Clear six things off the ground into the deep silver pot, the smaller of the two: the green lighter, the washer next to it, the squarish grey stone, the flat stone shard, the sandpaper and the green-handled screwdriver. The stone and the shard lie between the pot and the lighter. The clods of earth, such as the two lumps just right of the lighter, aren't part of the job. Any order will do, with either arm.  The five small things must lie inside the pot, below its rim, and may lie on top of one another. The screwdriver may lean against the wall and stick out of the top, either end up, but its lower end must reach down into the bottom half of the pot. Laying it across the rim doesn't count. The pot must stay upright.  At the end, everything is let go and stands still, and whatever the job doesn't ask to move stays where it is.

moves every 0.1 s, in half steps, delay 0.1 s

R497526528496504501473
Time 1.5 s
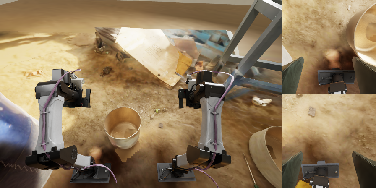C549 R569637346499587549600501501087 L415637346500588548600500500087

R491554555494508503473
R482588580488514503484
R473610585483520504500
R468620581484524502500
R465624572486528500500
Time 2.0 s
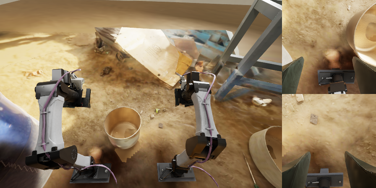C549 R565652361499589545600502498060 L415637346500588548600500500087

R460626560486528498500
R457630551486528498500
R457634541488528497500
R454638533488530497500
R451640518491530495500
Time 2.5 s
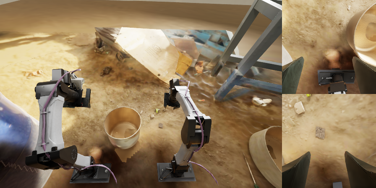C549 R555680373505593536599501486060 L415637346500588548600500500087

R452640510491528493500
R463636489489526491500
R475632477487524490500
R492608463485518490500
R503588458483514490500
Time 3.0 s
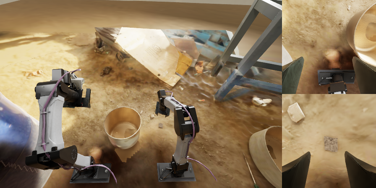C549 R546710372512595527597495475060 L415637346500588548600500500087

R508560467487510492500
R507544477491506495500
R505524489497504496500
R502512496
R502506500
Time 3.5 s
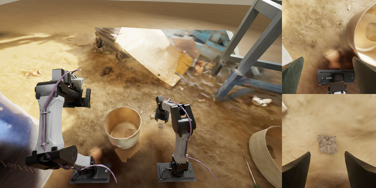C549 R547720366515597518596490472060 L415637345500588548600500500087

R502504502
R502504502
R502504502
R502504502
R502504502
R502504502
R502504502
R502504502
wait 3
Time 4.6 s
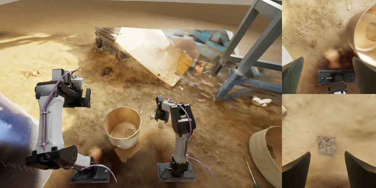C549 R547721366517597519595489471060 L415637345500588548600500500087

hold
hold
hold
R496504500
R492508497498498502500
R490510497496498503500
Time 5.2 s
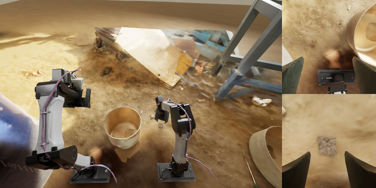C549 R547721366517597519595489471060 L415637345500588548600500500087

R491512495496496503500
R488512497495496505500
R486510498497496506500
R486512498497496508500
R486512496495496507500
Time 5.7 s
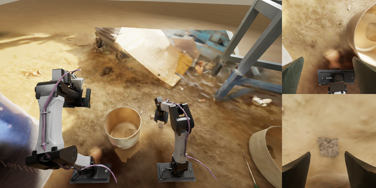C549 R546724365517597516595488472060 L415637345500588548600500500087

R487512494495496505500
R489512495495496505500
R491512495495496505500
R493512495495496505500
R493514493493496505500
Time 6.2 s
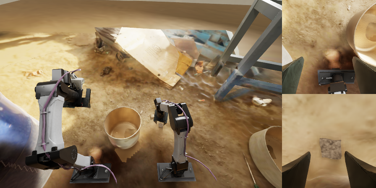C549 R545727364516598514596488473060 L415637345500588548600500500087

R495514491494496503500
R495512493494496503500
R495512493494496503500
R495512493494496503500
R500500500500500500500
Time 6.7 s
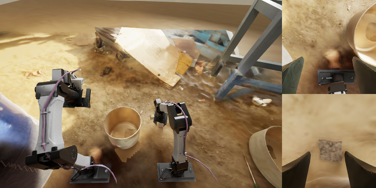C549 R545729363517598511596487474060 L415637345500588548600500500087

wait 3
R501520488492500499494
R505540476486500498494
R503538478486500498488
R501538478488500501488
R501538476486500500488
R501536472486500502488
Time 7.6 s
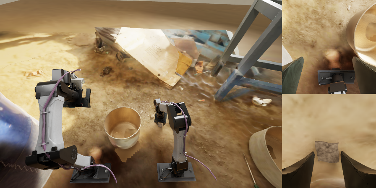C549 R546729364518598512595485474045 L415637345500588548600500500087

R502536470486500502488
R502534468484500502488
R502534470486500502488
R502534470486500502494
R502534470486500502494
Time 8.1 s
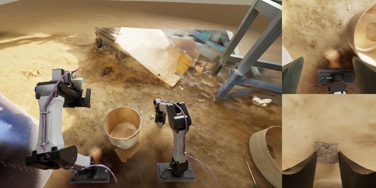C549 R546729364519597512595485474037 L415637345500588548600500500087

R502534470486500502494
R502534470486500502504
R502534470486500502500
R497498490497500506500
R493464507509500507500
R489414527525500511500
R484364548539500513500
R464322564550498516500
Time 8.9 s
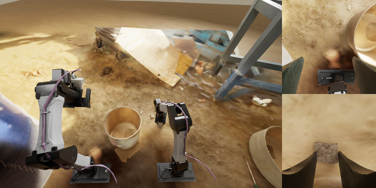C549 R545726364518597516595487473037 L415637345500588548600500500087

R450312562550496518500
R425318549544494522500
R412322542539494523500
R396328523533492524500
R388330510529492528500
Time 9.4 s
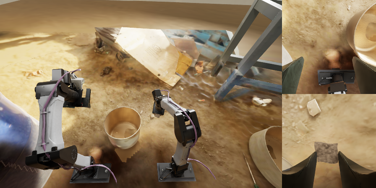C549 R533694372508591540597502476037 L415637345500588548600500500087

R376342493521490529500
R369350480515490528500
R362370461507490527500
R357388450501490526500
R359420434489490521500
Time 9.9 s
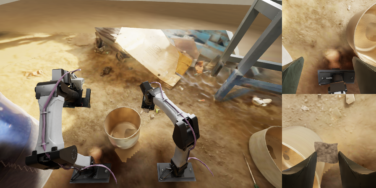C549 R510673366495590543598512485037 L415637345500588548600500500087

R360448424480492516500
R366478413475492509500
R369490405473494507500
R383518401469496502500
R393542400470496500500
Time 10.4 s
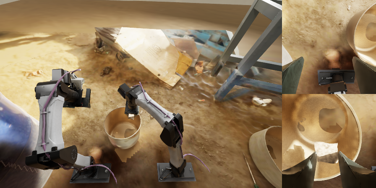C549 R483668347492596526599510493037 L415637345500588548600500500087

R422580414468500496500
R445604425468502494500
R475626441470504494500
R494644451472504495500
R503644462478504495500
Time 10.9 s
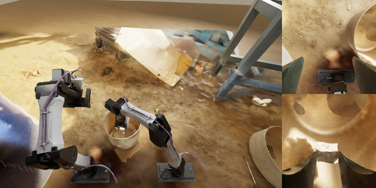C549 R470690332497600508600503494037 L415637345500588548600500500087

R500638468484502498500
R499616472490502501500
R503598472492500499500
R505568476494500499500
R504550480
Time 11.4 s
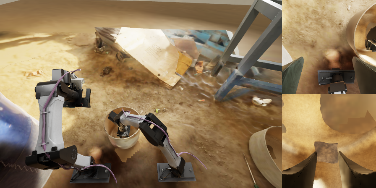C549 R471718327499600503600501493037 L415637345500588548600500500087

R502524486
R499508492
R497500496
R497498496
R497498496
R497498496
R497498496
R497498496
R497498496
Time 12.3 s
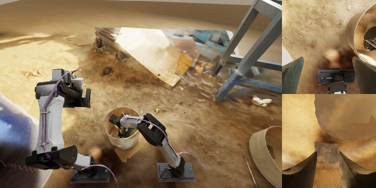C549 R471723326500600502600500493037 L415637345500588548600500500087

R496498498
hold
hold
hold
hold
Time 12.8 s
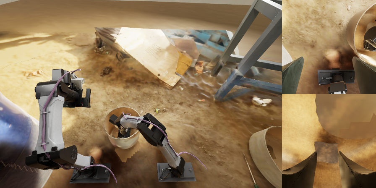C549 R471722325499600501600501493037 L415637345500588548600500500087

R500498500500500502517
R500498500500500500517
R500500500500500500512
hold
hold
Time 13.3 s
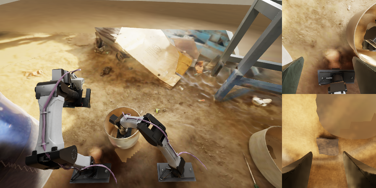C549 R471722325499600501600501493053 L415637345500588548600500500087

hold
R499462508
R494426513
R487376523
R478342534509500511500
R479320538514498516500
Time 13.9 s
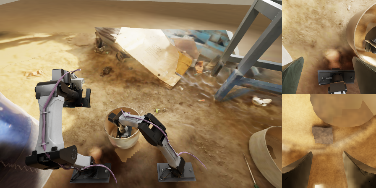C549 R473714324506600496600494493053 L415637345500588548600500500087

R478306546521498523500
R483304558531498526500
R492310566535498524500
R514324584541496525500
R534338601545496526500
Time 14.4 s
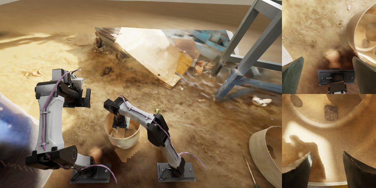C549 R469680332495600507600505492053 L415637345500588548600500500087

R559374624546494522500
R573402640546494520500
R583442645541490511500
R590472640536488502500
R595506625527486493500
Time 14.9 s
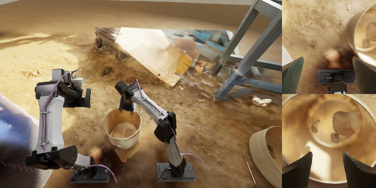C549 R478668357483594528598520493053 L415637345500588548600500500087

R599528615522486487500
R598548605516488484500
R597568597510488481500
R598594585501488476500
R599610577497488475500
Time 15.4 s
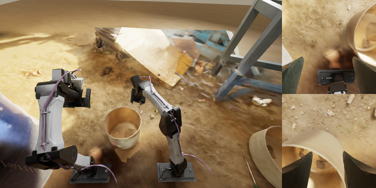C549 R496679383486591539599516498053 L415637345500588548600500500087

R602616569495490477500
R605612561493490477500
R608610552493490479500
R609612546493490479500
R602612525490490481500
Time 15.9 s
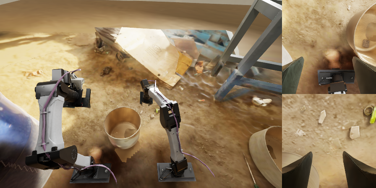C549 R513700395494594535600507500053 L415637345500588548600500500087

R594614510486490482500
R568602486484490484500
R548590474483492488500
R530564471487494490500
R523544479491496493500
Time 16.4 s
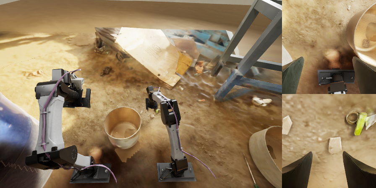C549 R526722394500597525600500503053 L415637345500588548600500500087

R519522490495496493500
R516512498499496496500
R516506502
R516504502
R514504500
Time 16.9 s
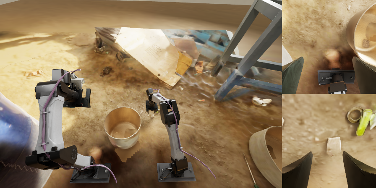C549 R527726392500598522600499504053 L415637345500588548600500500087

R514504500
R514504500
R516502502
R514502502
R514500502
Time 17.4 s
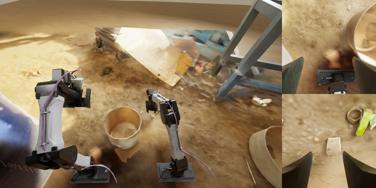C549 R527726392501598522600499504053 L415637345500588548600500500087

R512500501
R512500501
R512500503
R512500501
R512500503
R512500503
R512500503
R512500503
R512500503
R510500501
R508500501
hold
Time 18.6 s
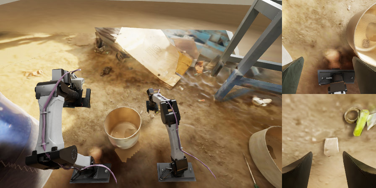C549 R528726393501598522600498505053 L415637345500588548600500500087

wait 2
R504506499498500498500
R504512499
R504514499499500496500
R504518497
R504518497497500496500
R505518495
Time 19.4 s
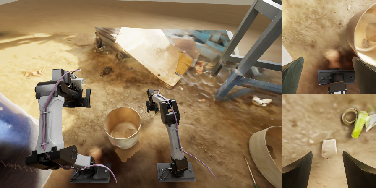C549 R529728393503598522600496505053 L415637345500588548600500500087

R505518495
R502514496496500498500
R502512496
R502516496
R502516496496500498500
